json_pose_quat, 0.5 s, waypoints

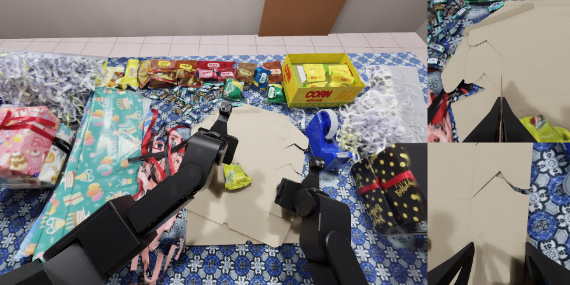R 366 -188 29, 47 0 -88, -30 -94 -15, 60. L 494 2 86, 57 -23 -79, -37 -93 0, 2. Base. Camera 220 24 558, 50 0 -87, 0 -100 0
{"right": {"position": [0.366, -0.188, 0.029], "rotation": [0.039, -0.956, 0.166, -0.237], "gripper": 0.060}, "left": {"position": [0.494, 0.002, 0.086], "rotation": [0.062, 0.929, -0.179, 0.318], "gripper": 0.002}, "base": [0.000, 0.000, 0.000]}

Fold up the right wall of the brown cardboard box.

{"right": {"position": [0.368, -0.181, 0.059], "rotation": [0.066, -0.954, 0.160, -0.244]}, "left": {"position": [0.491, 0.003, 0.080], "rotation": [0.059, 0.932, -0.187, 0.305], "gripper": 0.000}}
